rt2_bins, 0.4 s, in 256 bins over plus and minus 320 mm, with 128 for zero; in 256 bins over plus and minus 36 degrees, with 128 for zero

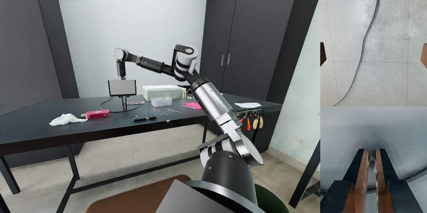R 612 -429 13, 0 0 -100, -63 -78 0, 5. L 492 470 -85, 28 4 -96, -64 -74 -21, 74. Base. Head -56 17. Camera 96 -35 208, 53 -79 -29, -83 -56 0

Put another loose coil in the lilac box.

0 124 120 148 128 129 128 252 128 128 128 128 128 128 0 128 128 128 128 128
